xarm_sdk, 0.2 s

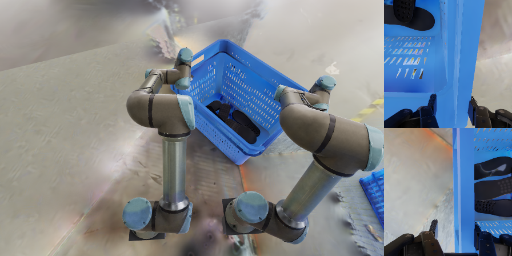R 471 -593 462, 3 4 -100, 79 61 5, 49. L 798 68 477, 34 22 -92, -62 79 -4, 45. Camera -154 12 1458, 52 -2 -85, -5 -100 -1
right.set_servo_cartesian([470.7, -593.2, 461.9, 177.1, -0.6, 128.0])
right.set_gripper_position(471)
left.set_servo_cartesian([797.5, 67.9, 477.4, -177.3, 23.6, -140.7])
left.set_gripper_position(440)

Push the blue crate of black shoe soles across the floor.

right.set_servo_cartesian([457.0, -599.0, 463.9, 177.3, -0.2, 125.9])
right.set_gripper_position(462)
left.set_servo_cartesian([807.4, 49.6, 476.2, -176.6, 24.5, -142.5])
left.set_gripper_position(436)
